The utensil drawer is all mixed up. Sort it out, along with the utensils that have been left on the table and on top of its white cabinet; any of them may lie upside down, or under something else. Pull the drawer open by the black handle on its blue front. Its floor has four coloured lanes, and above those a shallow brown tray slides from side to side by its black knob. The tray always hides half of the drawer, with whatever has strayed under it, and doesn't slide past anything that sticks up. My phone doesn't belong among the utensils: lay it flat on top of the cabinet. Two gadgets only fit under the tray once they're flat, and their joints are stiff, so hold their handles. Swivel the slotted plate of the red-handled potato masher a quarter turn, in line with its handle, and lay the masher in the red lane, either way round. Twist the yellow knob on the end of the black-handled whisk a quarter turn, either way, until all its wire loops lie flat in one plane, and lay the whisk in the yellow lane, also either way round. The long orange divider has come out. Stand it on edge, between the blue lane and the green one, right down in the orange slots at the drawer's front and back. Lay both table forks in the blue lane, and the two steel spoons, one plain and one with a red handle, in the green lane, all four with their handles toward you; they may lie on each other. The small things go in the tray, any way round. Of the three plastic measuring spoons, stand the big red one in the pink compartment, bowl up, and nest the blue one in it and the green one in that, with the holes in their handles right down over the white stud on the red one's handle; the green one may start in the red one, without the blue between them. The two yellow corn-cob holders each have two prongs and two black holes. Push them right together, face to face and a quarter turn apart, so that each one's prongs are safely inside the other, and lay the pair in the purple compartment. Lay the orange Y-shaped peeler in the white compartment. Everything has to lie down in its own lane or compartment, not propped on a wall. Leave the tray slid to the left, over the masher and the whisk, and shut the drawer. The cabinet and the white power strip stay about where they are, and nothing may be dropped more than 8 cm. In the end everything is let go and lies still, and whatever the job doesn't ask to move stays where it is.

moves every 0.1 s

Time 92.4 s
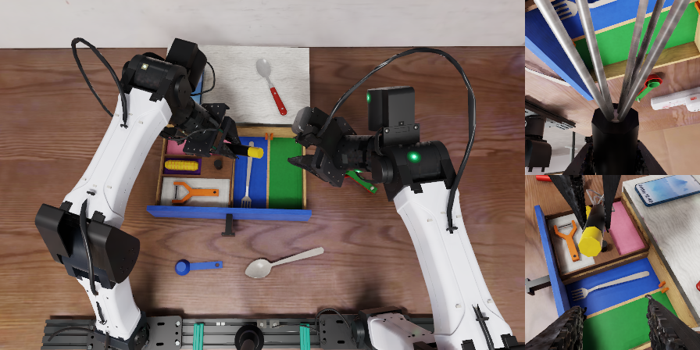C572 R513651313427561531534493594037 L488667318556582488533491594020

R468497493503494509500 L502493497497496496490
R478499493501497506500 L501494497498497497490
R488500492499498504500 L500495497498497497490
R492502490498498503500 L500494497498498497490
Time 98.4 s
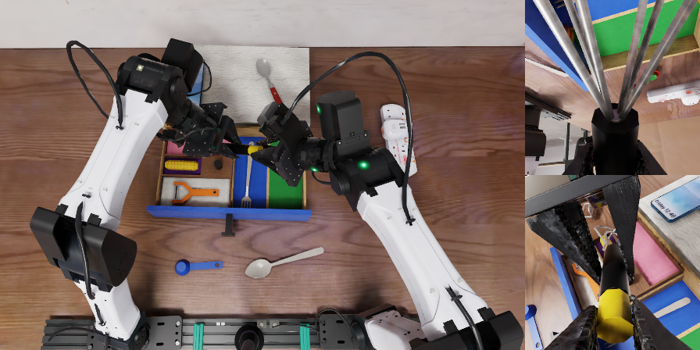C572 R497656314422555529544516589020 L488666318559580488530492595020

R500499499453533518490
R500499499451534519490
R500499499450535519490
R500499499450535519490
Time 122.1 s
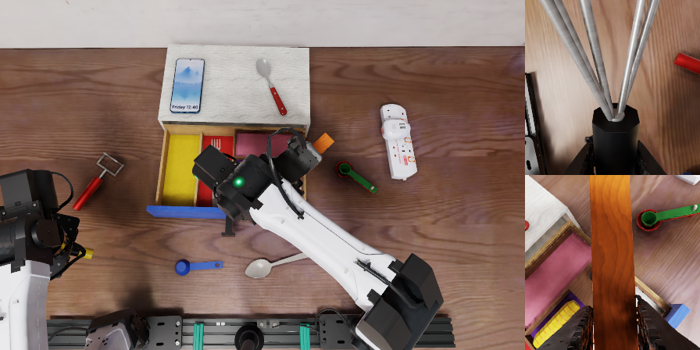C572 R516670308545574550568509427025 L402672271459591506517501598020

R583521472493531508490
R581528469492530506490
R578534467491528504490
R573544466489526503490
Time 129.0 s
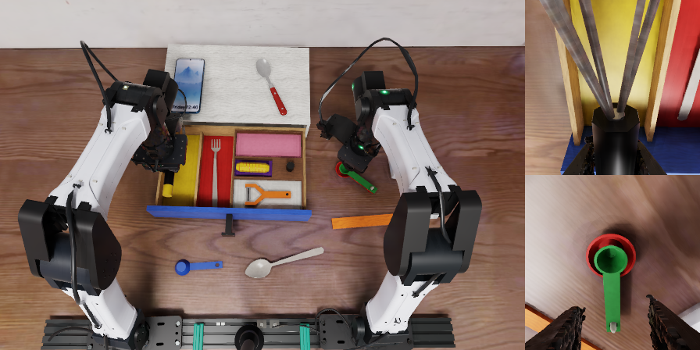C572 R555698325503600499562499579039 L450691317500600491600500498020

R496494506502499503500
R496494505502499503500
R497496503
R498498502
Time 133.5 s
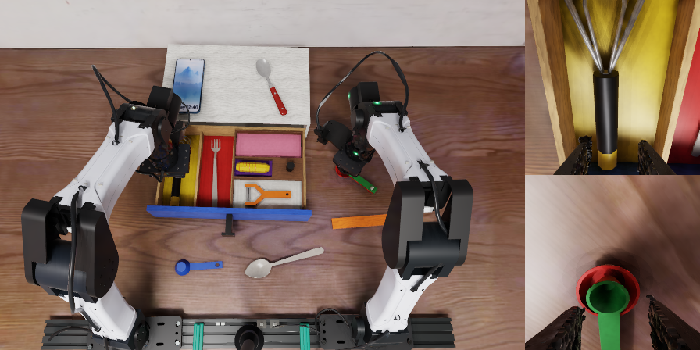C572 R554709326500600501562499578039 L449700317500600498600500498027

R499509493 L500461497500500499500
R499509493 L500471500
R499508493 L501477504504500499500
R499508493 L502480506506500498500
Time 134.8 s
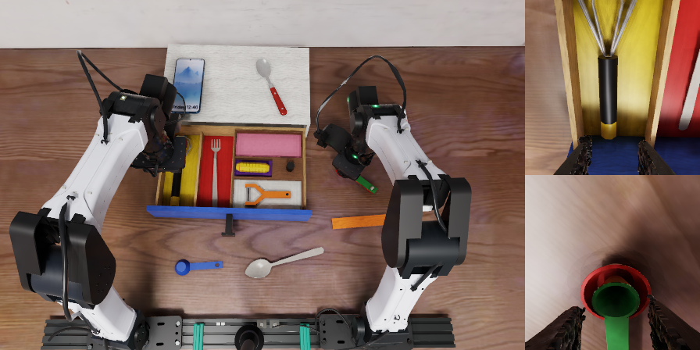C572 R554711325500600500563500578039 L449691317500600499600500498027

R500503500
R499504500
R499505500
R499505500
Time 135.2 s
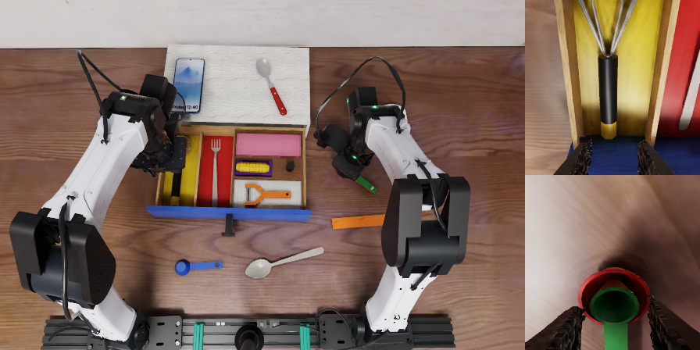C572 R554712325500600500563500578039 L449691317500600499600500498027

R500505500
R500503501
R500502501
hold
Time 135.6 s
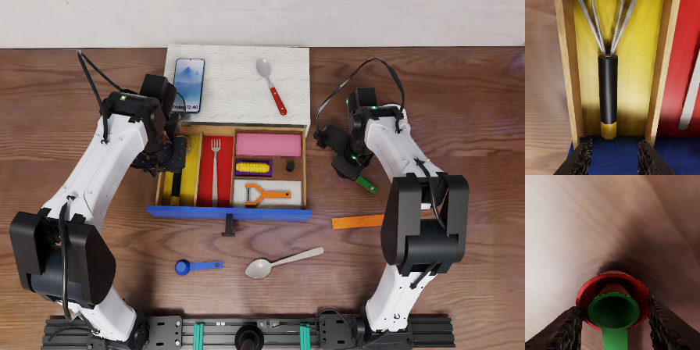C572 R554713325500600500563500577039 L449691317500600499600500498027

hold
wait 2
R500499501501500500461
R500497502502500500461
R501491506504500499472
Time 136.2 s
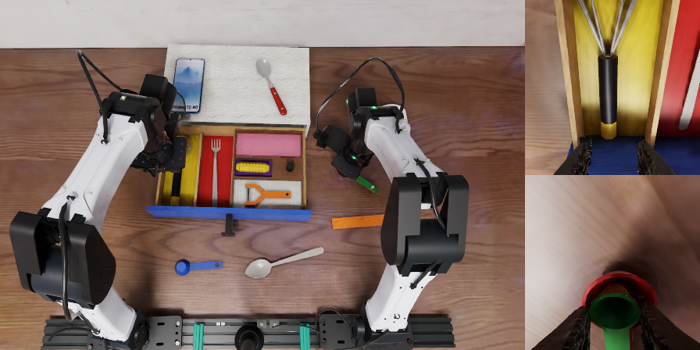C572 R554713325500600499564501577029 L449691317500600499600500498027

R501484509506499499472
R501477512507501499472
R502469515508503499490
R503461513506512499490
R504455510505520499490
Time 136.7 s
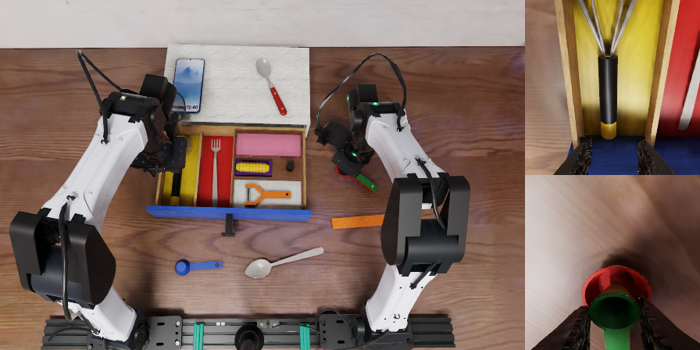C572 R554711326500600499566501575029 L449691317500600499600500498027

R504458511505533498490
R505462514507544497490
R507467520510554496490
R508473523511560496490
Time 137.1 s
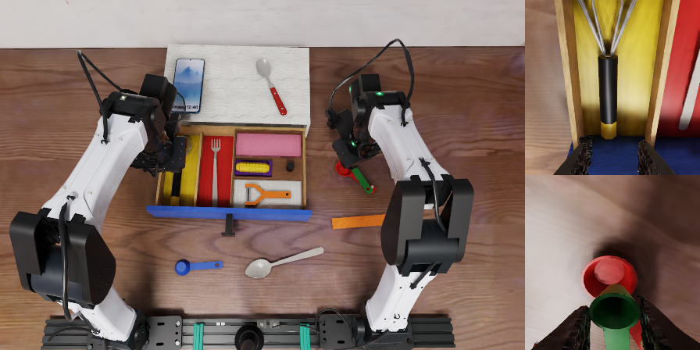C572 R555704328502600499592499540029 L449691317500600499600500498027

R509477524511563496490
R509481524511565496490
R509485524510567497490
R509489522508567497490
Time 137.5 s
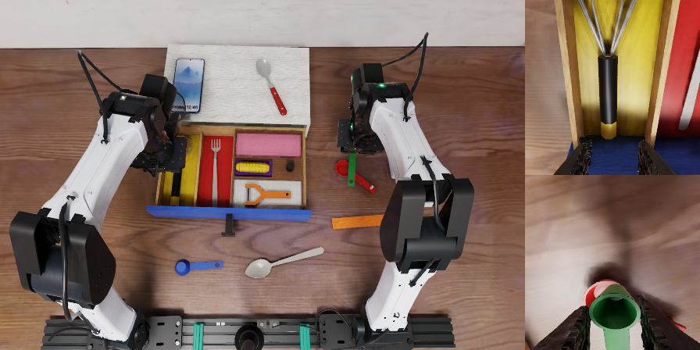C572 R556701334506600505597495478029 L449691317500600499600500498027

R510490522508568498490
R510489523510568497490
R509489523510567497490
R509488522509566497490
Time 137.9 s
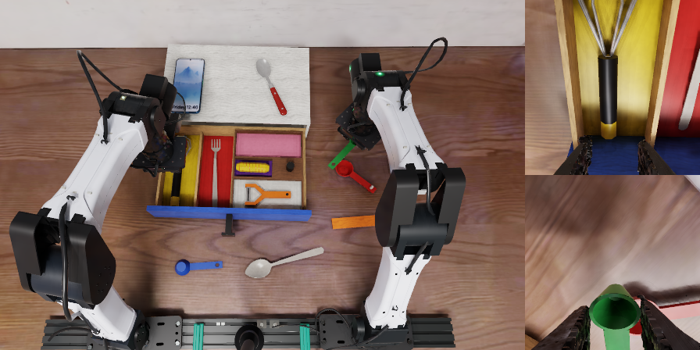C572 R558701339510599504569496428029 L449691317500600499600500498027

R508493515507561496490
R508497508504555495490
R507502505503542496490
R506505506504531496490
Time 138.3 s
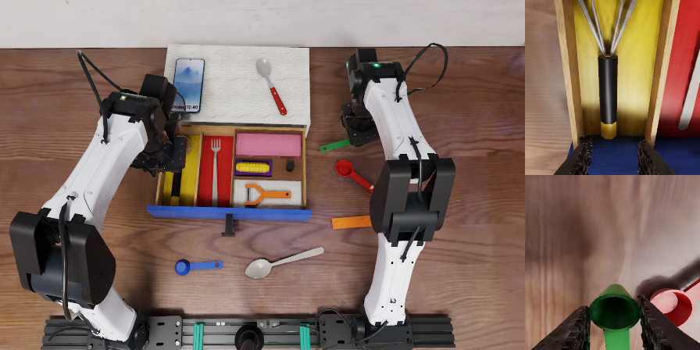C572 R559703341513599497517495402029 L449691317500600499600500498027

R505504509506520496490
R505501511506512496490
R505499508505506496490
R505498503502503497490
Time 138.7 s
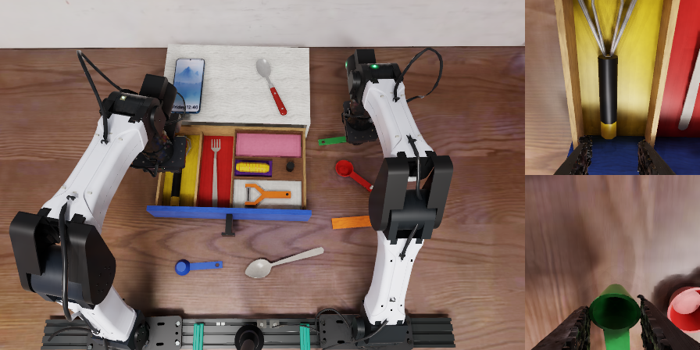C572 R560705343514599500504499400029 L449691317500600499600500498027

R504498501501501497490
R504498500500501497490
R504498500500500497490
R504497500500500497490
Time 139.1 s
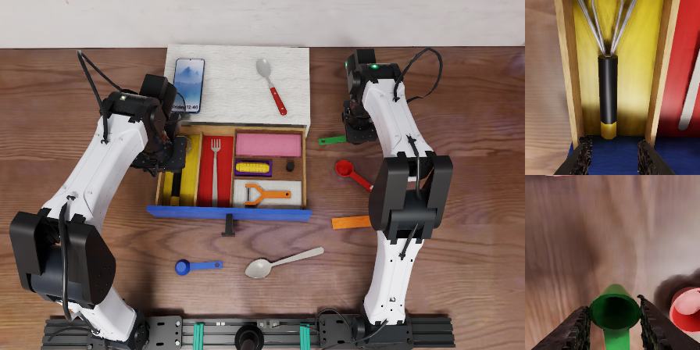C572 R560705344514599500503500400029 L449691317500600499600500498027

R504497500
R503498500
R501498501
R500498501
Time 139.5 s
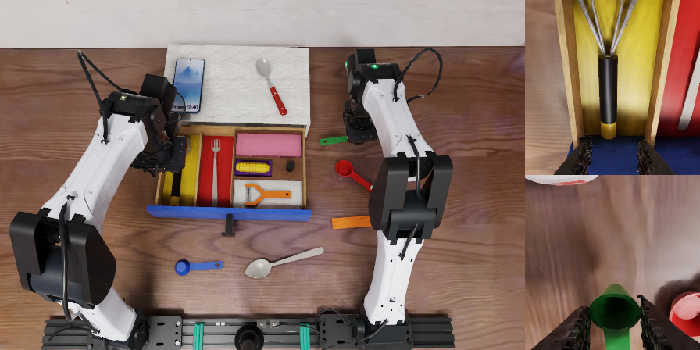C572 R561705344516599500503500400029 L449691317500600499600500498027

R500498501
R499498501
R499498501
R499498501
R499498501
R499498501
R499498501
R499498501
R499498501
hold
R499499501
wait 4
R500505498499500500490
R500511495498501500490
R500517494
R501524495498501500490
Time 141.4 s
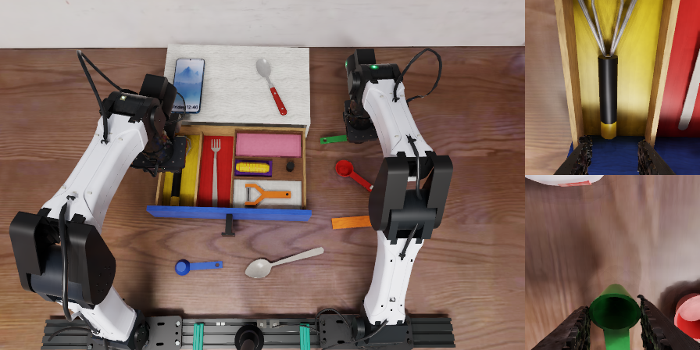C572 R561706345516599502503501400029 L449691317500600499600500498027

R501526494498501500490
R500525494498501500490
R500522493
R500519492497500500490
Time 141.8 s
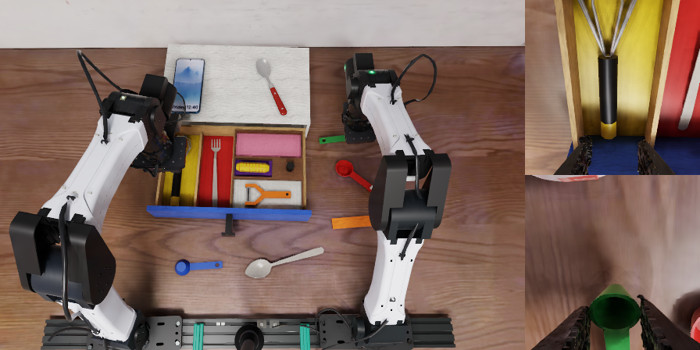C572 R561709346516599505502504400029 L449691317500600499600500498027

R500517491496500500490
R500515490495500500490
R500514490495500500490
R500514490495500500490
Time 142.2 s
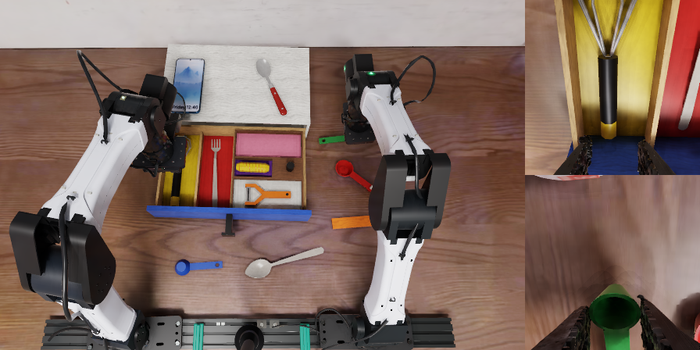C572 R561710346516599505502505400029 L449691317500600499600500498027

R500513490495500500490
R500512491496500500490
R500508494
R500504497
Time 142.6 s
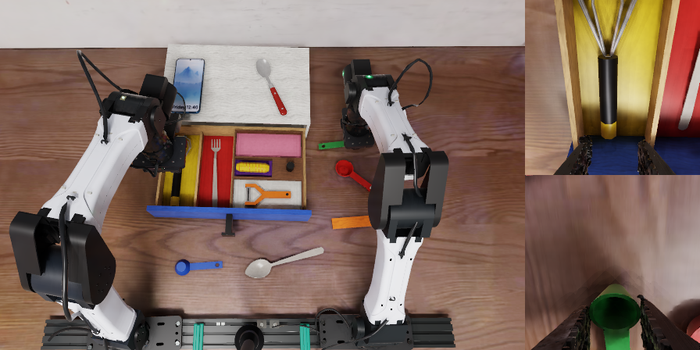C572 R561713344517599501502501400029 L449691317500600499600500498027

hold
hold
hold
hold
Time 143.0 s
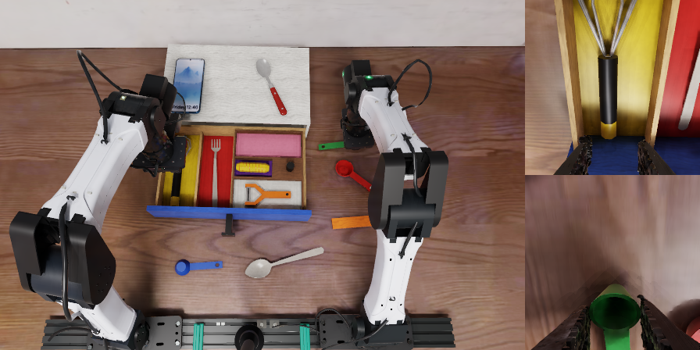C572 R561713343517599501502500400029 L449691317500600499600500498027

hold
hold
R500497501501500500516
R500495501501500500516
R500489505503500500514
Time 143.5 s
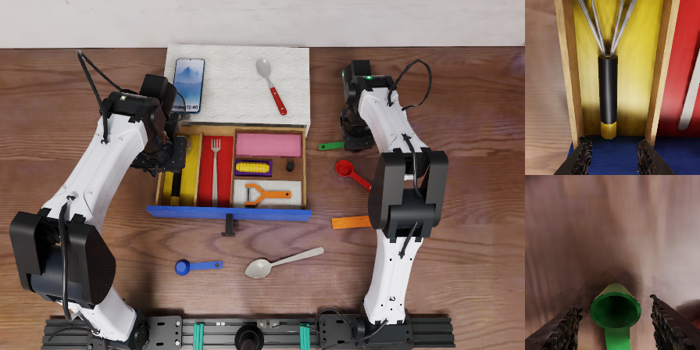C572 R561713343517599501502501400043 L449691317500600499600500498027

R500483508505500500500
R500471512507498500500
R499459516508497500500
R499450510505487501500
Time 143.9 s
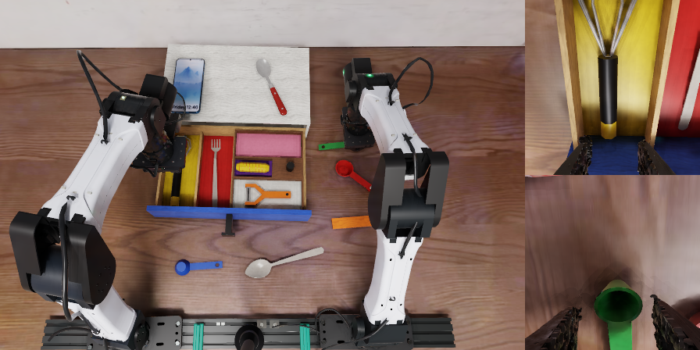C572 R561711344516599501503501400044 L449691317500600499600500498027

R500445503501478501500
R500453493495464502500
R500459492494453504500
R501467492493444505500
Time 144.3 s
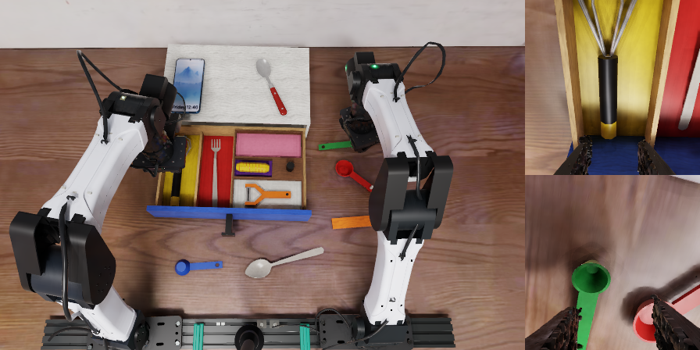C572 R561704339516599493536488408044 L449691317500600499600500498027

R501472491492438506500
R501473490491434507500
R502474487490432507500
R502474484490432507500
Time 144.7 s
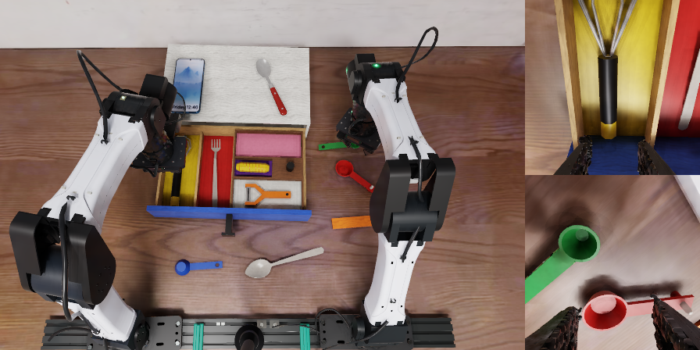C572 R560702334515598487584481449044 L449691317500600499600500498027

R503474482489431507500
R504476480488431506500
R505478480487431505500
R505481479486432504500
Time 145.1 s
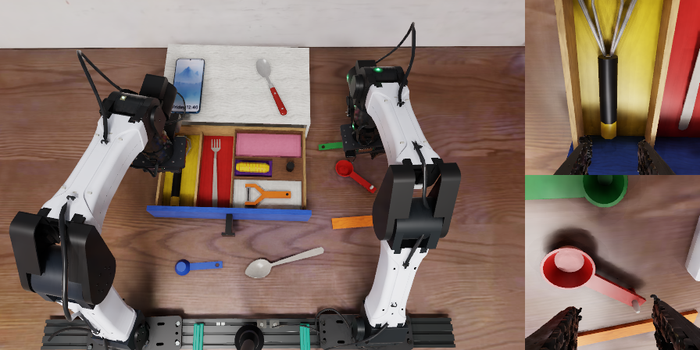C572 R561700327518597482598484513044 L449691317500600499600500498027

R504484480485432505500
R503489483486440505500
R503492486487447505500
R503492491492461504500
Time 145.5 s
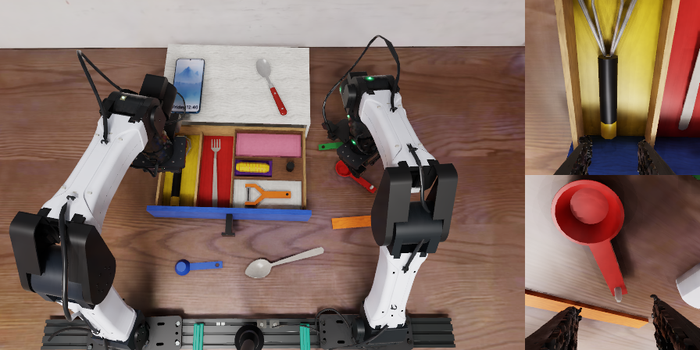C572 R562702320525594475576497565044 L449691317500600499600500498027

R502491497496472503500
R502487501501483502500
R501484503503490501500
R501483502504494501500
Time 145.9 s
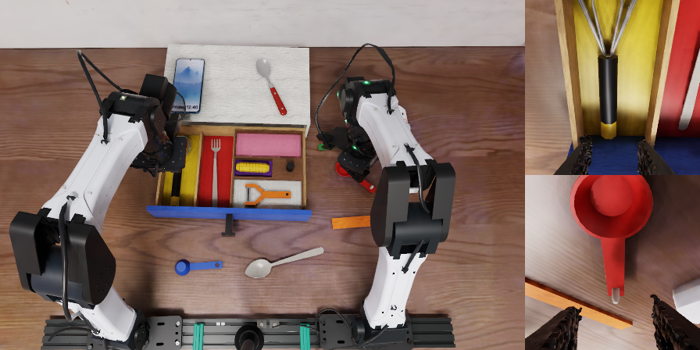C572 R562703319527593475564502577044 L449691317500600499600500498027

R500483503504496501500
R500484503504497501500
R500484504505498500500
R500487504504498500500
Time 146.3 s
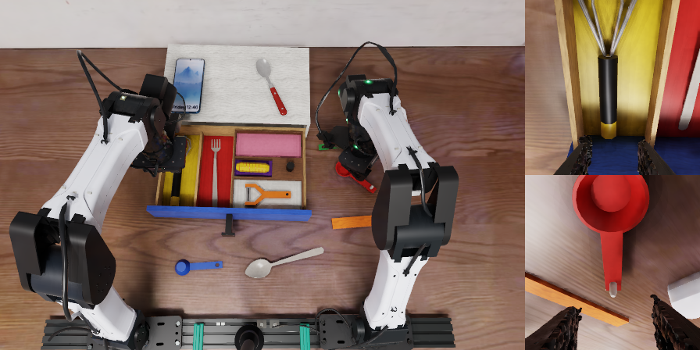C572 R562701319527594478562501578044 L449691317500600499600500498027

R500491502
R500497501
hold
hold
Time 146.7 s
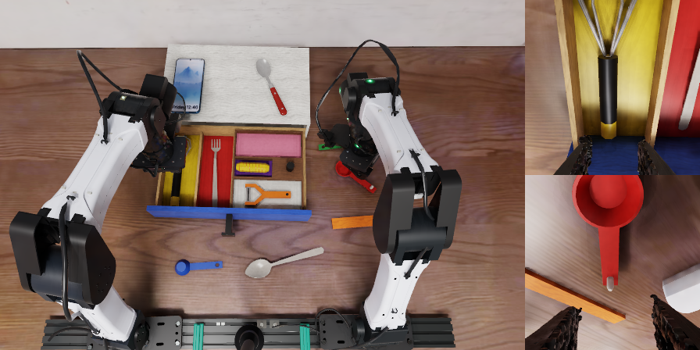C572 R562699320527594479561500579044 L449691317500600499600500498027

R499511496498502500494
R498523491496503500494
R498534490496503500500
R498540491496504500500
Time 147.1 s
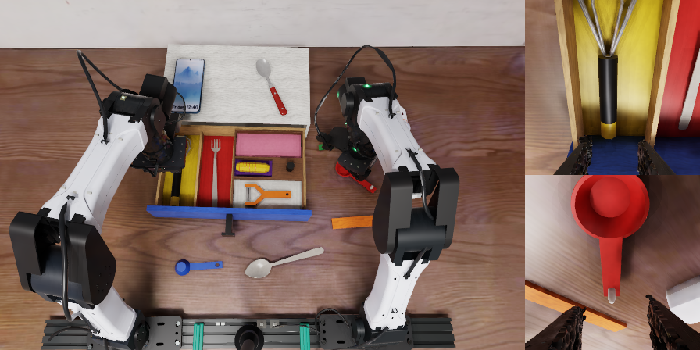C572 R562704320527594480561499579038 L449691317500600499600500498027

R498538495497504500500
R498537496497504500500
R498532494496503500500
R498527492495503501500
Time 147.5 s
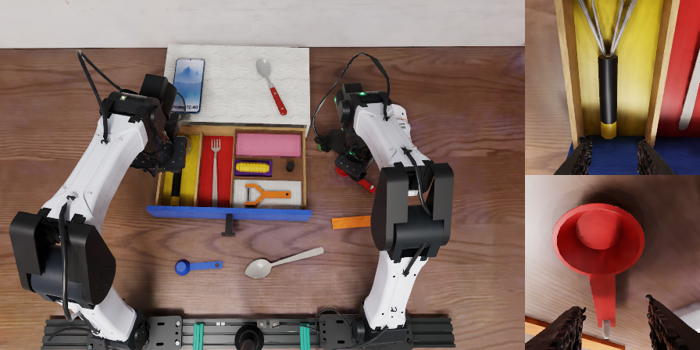C572 R562710321527595483562496578038 L449691317500600499600500498027

R499522491495503501500
R499519491495503500500
R499518490494503500500
R499518491494503501500
R499518491494503501500
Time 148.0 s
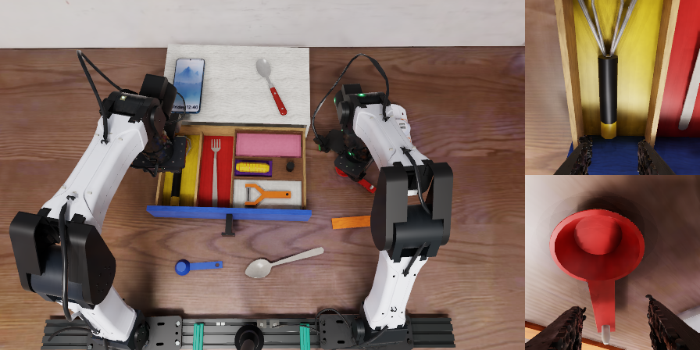C572 R562711321527595483562496578038 L449691317500600499600500498027

R499518491494503501500
R499514492495502501500
R500508495498502500500
R499503498
